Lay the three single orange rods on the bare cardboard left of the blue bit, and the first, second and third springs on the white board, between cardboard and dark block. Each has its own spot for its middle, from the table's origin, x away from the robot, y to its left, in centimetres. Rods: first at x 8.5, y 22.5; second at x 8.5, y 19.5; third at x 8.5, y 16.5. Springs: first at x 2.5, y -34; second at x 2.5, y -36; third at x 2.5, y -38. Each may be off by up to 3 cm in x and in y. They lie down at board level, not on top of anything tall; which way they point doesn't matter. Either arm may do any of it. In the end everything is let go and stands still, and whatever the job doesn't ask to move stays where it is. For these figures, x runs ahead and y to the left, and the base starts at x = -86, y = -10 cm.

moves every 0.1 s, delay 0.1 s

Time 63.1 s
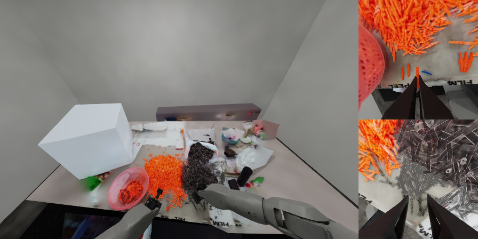C535 R530746327489598516583500555039e611635265 L447746314484593532590528466004e400640221 E500533

R495504501 L494504504
R496505501e495497507 L488501510
R497505501e495497507 L489502508
R497501502 L494501504
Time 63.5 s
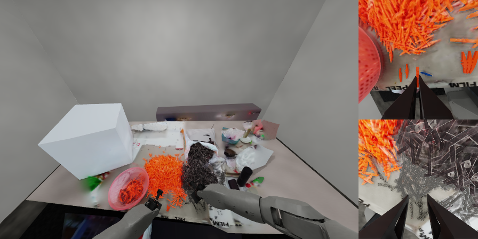C535 R529749326490598516583500555039e609635267 L446748314484593532590527466004e399639224 E500533

R498497505 L496500503e496495506
R498498503 L498498502e496495506
R499499501 L496497504
R499499501 L494496506
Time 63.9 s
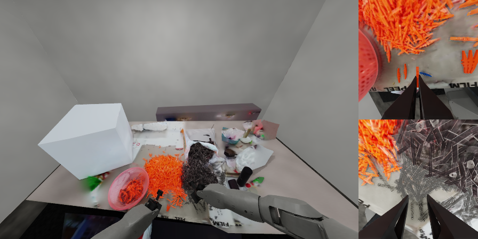C535 R529749327489598516583500555039e608635267 L446749313485594531590526465004e399638225 E500533

L496497504
L497498502
L498499501
hold
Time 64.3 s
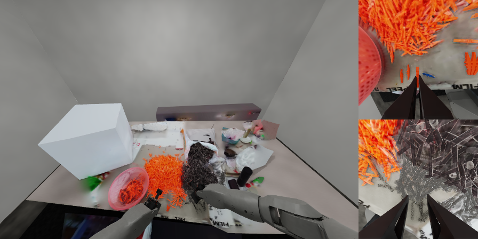C535 R528749327489598516583500555039e608635267 L445749315484593532590527466004e399638225 E500533

hold
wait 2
R498507501500502499500 L498507504
R497515501 L496515507501501500500
R496516500 L496516508
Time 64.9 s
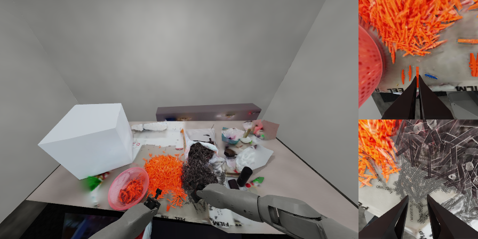C535 R528750329490598517584499554039e607635267 L443750316483593533590528466004e399638226 E500533

R497514496 L502511506
R501510496 L503507504
R502507499 L503504503
R501504499499501499495 L502502501500500500514
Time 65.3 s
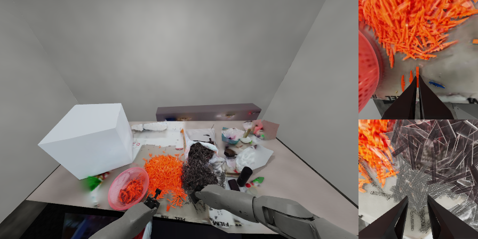C535 R527755329490598517584499554039e603637268 L441755318483593534590528466004e401639228 E500533

R500501498499501500495 L503501500500500500512
R499500497500500500490 L504500499500500500508e500498504
R501500498500500500490 L504500500e499498504
R502501498499500500490 L503499501
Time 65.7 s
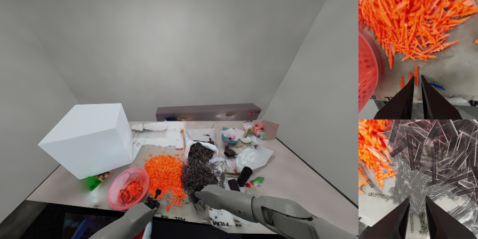C535 R527756329490598517585499553029e602637268 L442756318483593534589529465015e401639229 E500533

R503501498499500499490 L502498502
R501500499500500499490
R501499499500500500491 L501500498
R501500499500500500494 L501500498
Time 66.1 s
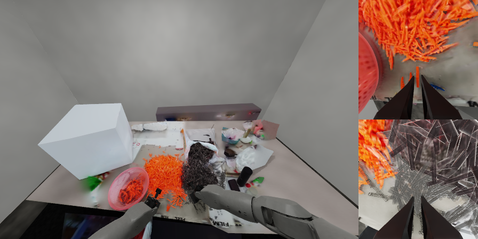C535 R527756329490598517585499553012e602637267 L442755318483593534590529466015e401639229 E500533

R501500499500500500495
R500499500500500500495
R500499500500500500495
R500500500500500500495
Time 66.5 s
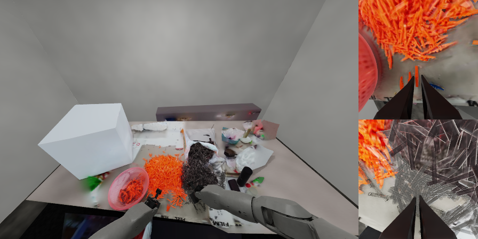C535 R527756329490598517585499553006e603637267 L442755318483593534589529466015e401639229 E500533

R500499500500500500505
hold
R500492500 L501492498
R500484500 L503485495
R499474500 L504477491
R503469502 L502472490
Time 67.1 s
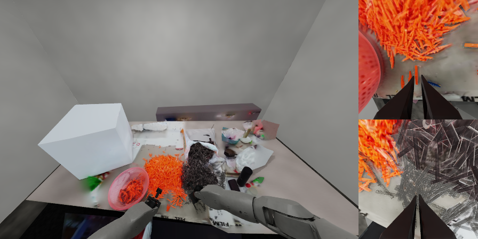C535 R526752327490598516584500554006e604637267 L444751318483592534589529466015e400638229 E500533

R505479503 L500484489
R504491504 L499495493
R503498502 L497500497
L499500498
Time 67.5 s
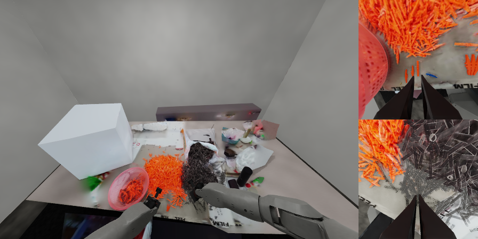C535 R526746328489598517585500553006e608635267 L444745316483592535589529466015e396636226 E500533

hold
R512492495500503500500 L502493495499499499540
R525486489500505500500 L505486491499498498540
R528488488500505500500 L505486491500498498540
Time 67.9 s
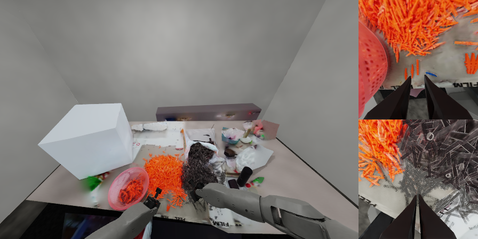C535 R528744327490598517586500552006e611635266 L445744315483593534590528467039e396636226 E500533

R534494488499507499500 L502490492499496497540
R534495486499509499500 L503492492499494496530e493494498
R533494483500510500500e529489484 L502492493499493495514e493494498
R538498483500510500500e529489483 L503492493499494495500
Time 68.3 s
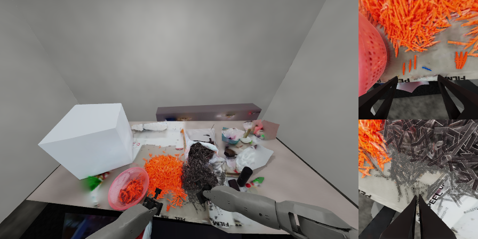C535 R540741322492598517591500542005e621632260 L446741311486594531593523473088e394635223 E500533

R541499485500510500500 L503489498500493495500
R541499486500510500500 L504491495499493495500
R525500489499506500500 L503495495499496497500
R524501489499506499500 L503497493499496497500
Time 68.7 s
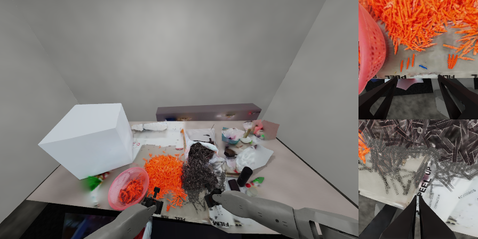C535 R554741317494598517595500530005e631629254 L448737311490595529597516481089e393634221 E500533

R528499489500508500500 L504495492499494496500
R532498487501510501500 L505492492499493495500e495496496
R528501489500506499500 L502495496500496497500e495495500
R531503488499504498500 L501495496499496497500
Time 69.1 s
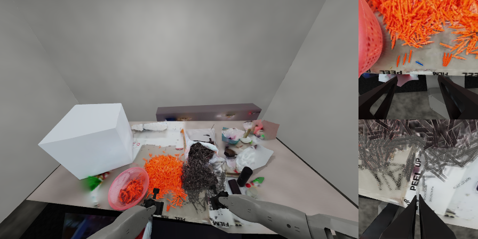C535 R563740313495598518598501521005e637627249 L450736307493596527599510489089e392634219 E500533

R527501490500504500500 L502493497499495497500
R526500491500504500500e513494483 L503492497500494496500
R525501490500504500500e511495484 L503495496500496497500
R518508491 L502497492499496497500
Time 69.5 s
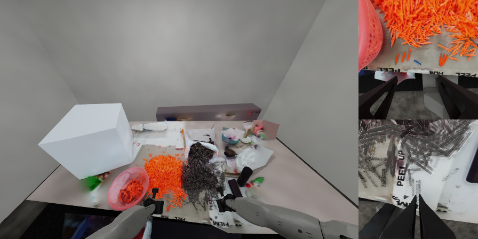C535 R573741310497598518599500515005e642624244 L451733307496596526600506495089e391633218 E500533

R510511493 L502497493499496498500
R506509499 L502496496499497498500
R503507501 L501496498500497498500
R501506501 L501496499500497498500
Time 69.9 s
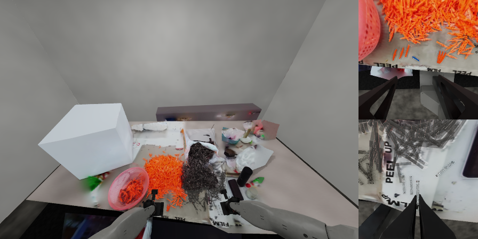C535 R579745308498598517599500514005e643624242 L452733305498597524600502500089e391633216 E500533

R501506500 L500497498
R502507499 L500498497500498499500
R502507500 L501497498500498498500
R501504500 L500497498
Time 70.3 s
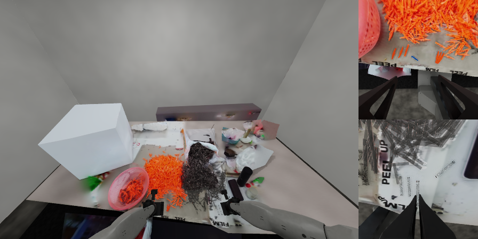C535 R580747308498598518599500514005e643624242 L453732304499597524600500503089e391633216 E500533

R498501501 L499498499
R497500501 L499498500
R497500501 L499498501
L500498501
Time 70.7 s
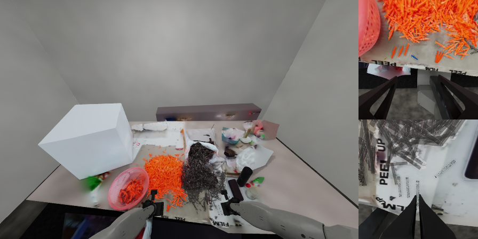C535 R580748308498598518599500513005e642625242 L453732304500597524600500503089e391633215 E500533

hold
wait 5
R500508499
R500516498
R500517497
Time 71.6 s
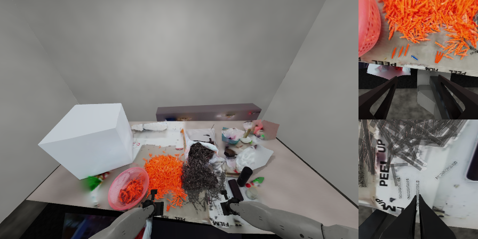C535 R580750308498598518599500513005e642625242 L453732304500597524600500504089e391633215 E500533

R498514496
R499508500
R500504501
R500501501500499500514
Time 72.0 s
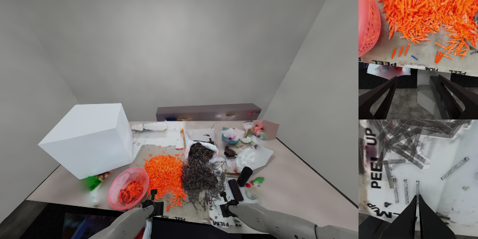C535 R580755307498598518599500514005e639628242 L453732304500597524600500504089e391633215 E500533

R500500501500499500512
R501499501500500500508
R500498501
hold
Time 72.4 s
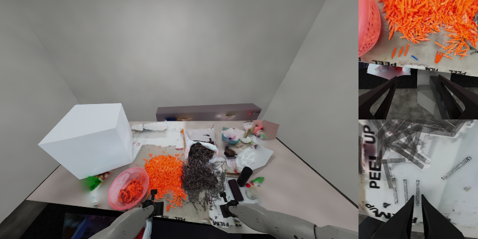C535 R580756307497598518599500514016e639628242 L453732304500597524600500504089e391633215 E500533

R500498501
R501491500
R501484498
R500474496
R506470495
R508463488501502499540
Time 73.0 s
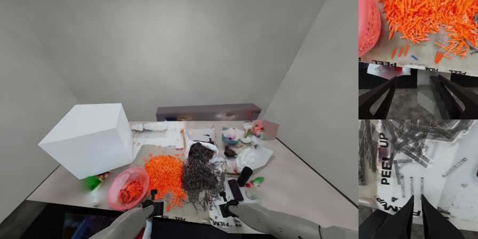C535 R578750306496598518599501514016e642626241 L453732304500597524600500504089e391633215 E500533

R505458481503504499540
R504460472504507501540e525480470
R505466464504508501540e523482467
R505483470502505500530
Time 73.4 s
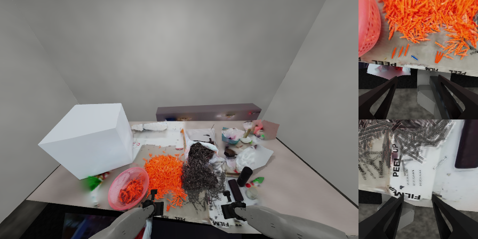C535 R579734302498597524600501508069e650619235 L453732304500597524600500504089e391633215 E500533

R504496480499501500514
R504500497
R500497504
R500498502
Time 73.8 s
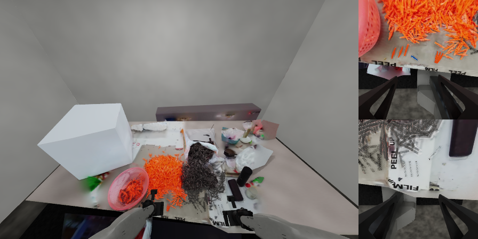C535 R581731295499597525600500504090e654616230 L453732304500597524600500504089e391633215 E500533

hold
hold
hold
hold
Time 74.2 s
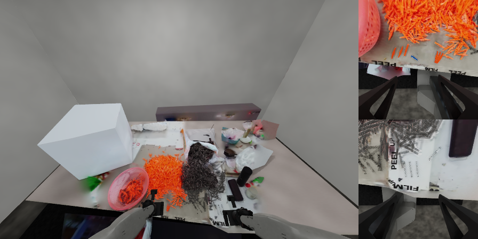C535 R581731295499597525600500504090e654616230 L453732304500597524600500504089e391633215 E500533

hold
hold
hold
hold
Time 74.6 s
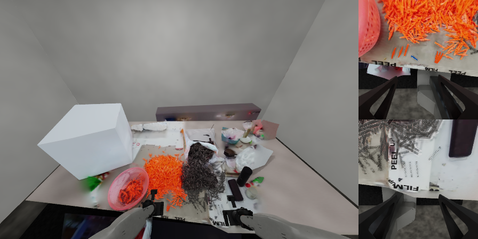C535 R581731295499597525600500504090e654616230 L453732304500597524600500504089e391633215 E500533

hold
hold
hold
hold
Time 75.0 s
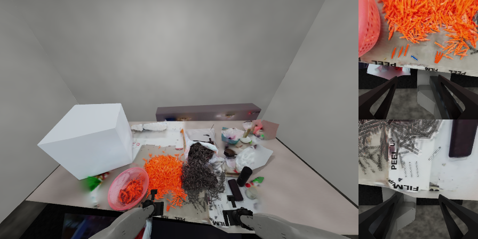C535 R581731295499597525600500504090e654616230 L453732304500597524600500504089e391633215 E500533

done
